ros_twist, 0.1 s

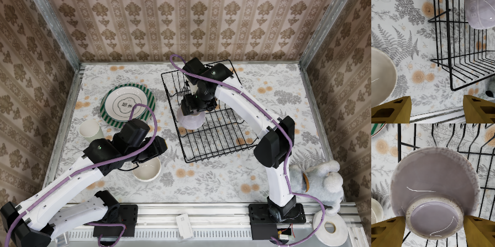R 338 -9 203, 15 21 -97, 33 -93 -15, 54. L 182 124 201, 41 -45 -80, 16 -82 55, 43. Camera -164 24 992, 49 0 -87, 0 -100 0

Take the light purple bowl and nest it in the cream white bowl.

right_twist: {linear: {x: -0.097, y: -0.028, z: -0.003}, angular: {x: 0.63, y: 0.15, z: -0.10}}
right_gripper: {position: 0.013}
left_twist: {linear: {x: 0.006, y: -0.002, z: 0.092}, angular: {x: -0.82, y: -0.01, z: 0.02}}
left_gripper: {position: 0.044}
